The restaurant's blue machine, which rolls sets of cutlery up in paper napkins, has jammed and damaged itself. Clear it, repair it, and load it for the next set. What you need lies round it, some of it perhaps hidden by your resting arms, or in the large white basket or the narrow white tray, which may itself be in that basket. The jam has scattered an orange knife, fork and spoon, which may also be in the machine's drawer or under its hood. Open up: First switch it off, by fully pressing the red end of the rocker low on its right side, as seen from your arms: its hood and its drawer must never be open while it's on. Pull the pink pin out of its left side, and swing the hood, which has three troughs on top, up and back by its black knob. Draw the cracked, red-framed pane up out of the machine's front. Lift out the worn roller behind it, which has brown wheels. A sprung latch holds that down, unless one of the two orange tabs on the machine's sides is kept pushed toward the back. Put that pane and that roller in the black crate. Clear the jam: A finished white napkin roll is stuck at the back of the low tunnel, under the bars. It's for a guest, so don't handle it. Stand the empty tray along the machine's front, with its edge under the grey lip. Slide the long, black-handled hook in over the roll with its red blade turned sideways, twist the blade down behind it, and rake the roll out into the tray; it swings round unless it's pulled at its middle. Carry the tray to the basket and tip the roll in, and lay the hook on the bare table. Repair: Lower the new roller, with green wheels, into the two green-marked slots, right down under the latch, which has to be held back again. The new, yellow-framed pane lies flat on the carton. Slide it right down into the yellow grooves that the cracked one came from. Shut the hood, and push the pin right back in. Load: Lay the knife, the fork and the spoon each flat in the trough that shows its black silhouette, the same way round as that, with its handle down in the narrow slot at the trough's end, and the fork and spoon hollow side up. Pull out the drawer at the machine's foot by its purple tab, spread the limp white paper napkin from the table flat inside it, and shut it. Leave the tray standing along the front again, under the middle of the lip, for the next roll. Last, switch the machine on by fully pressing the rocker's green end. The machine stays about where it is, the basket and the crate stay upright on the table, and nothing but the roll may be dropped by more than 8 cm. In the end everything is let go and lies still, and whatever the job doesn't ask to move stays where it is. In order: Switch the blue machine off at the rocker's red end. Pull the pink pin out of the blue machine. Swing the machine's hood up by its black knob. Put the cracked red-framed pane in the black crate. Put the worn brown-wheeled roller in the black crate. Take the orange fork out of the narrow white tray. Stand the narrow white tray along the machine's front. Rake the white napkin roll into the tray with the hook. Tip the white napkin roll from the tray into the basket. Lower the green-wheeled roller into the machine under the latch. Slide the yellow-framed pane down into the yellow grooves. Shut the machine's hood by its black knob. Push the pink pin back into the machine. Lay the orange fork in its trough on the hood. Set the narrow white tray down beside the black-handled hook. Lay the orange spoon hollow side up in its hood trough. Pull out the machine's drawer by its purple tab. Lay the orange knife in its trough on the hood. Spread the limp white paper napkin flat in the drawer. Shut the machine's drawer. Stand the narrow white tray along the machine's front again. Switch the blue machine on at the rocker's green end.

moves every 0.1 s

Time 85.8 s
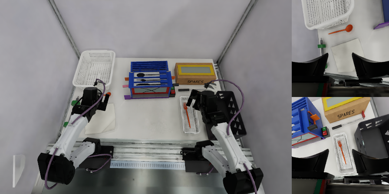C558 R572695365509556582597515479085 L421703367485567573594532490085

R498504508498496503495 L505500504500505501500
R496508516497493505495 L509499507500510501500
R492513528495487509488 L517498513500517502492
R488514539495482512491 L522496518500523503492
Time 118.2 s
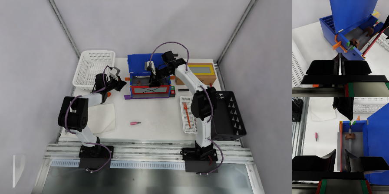C558 R501694394418557496496501600030 L464708408565528571576482437000

R502517497
R501510500
R500506502503499501500
R500507501503499501500
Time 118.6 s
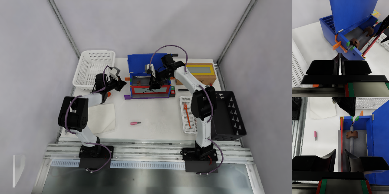C558 R502700393418557495496503600030 L464708408565528571576482437000

R501506500
R501508500
R500507501
R500509501
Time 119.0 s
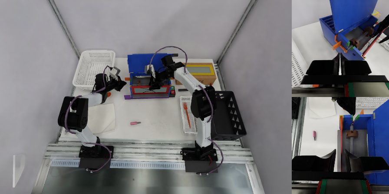C558 R501702393418557495496502600030 L464708408565528571576482437000

R500509500
R501508499
R501505499
R501503499
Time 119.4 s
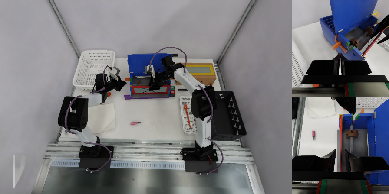C558 R501703394418557495496502600030 L464708408565528571576482437000

R501503499
R501504499501499500495
R501503499500499500495
R501501499500499500494
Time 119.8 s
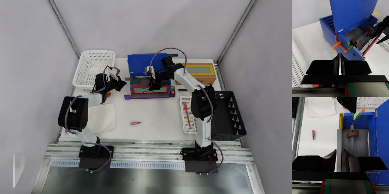C558 R502704393418557495495501600026 L464708408565528571576482437000

R500499500500500500494
R500499500500500500494
R500499500500500500494
R500500500500500500494
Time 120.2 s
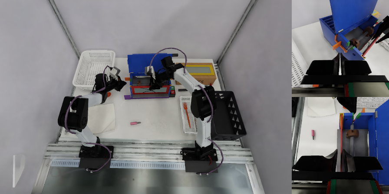C558 R502704393418557495495501600018 L464708408565528571576482437000

R500499500500500500494
R500499500500500500494
R500499500500500500495
R500499500500500500495
